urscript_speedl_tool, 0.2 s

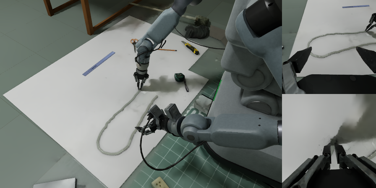R -4 1049 965, -9 98 -18, 98 5 -20, 11. L 11 836 576, -61 60 52, 65 0 76, 101. Camera 1064, 0 75 66, 100 0 0

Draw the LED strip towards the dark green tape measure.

speedl(in_tool([0.001, -0.001, -0.001, 0.00, 0.00, 0.00]), a=5) # right
rq_move(254) # right
speedl(in_tool([0.000, 0.000, 0.000, 0.00, 0.00, 0.00]), a=5) # left
rq_move(0) # left
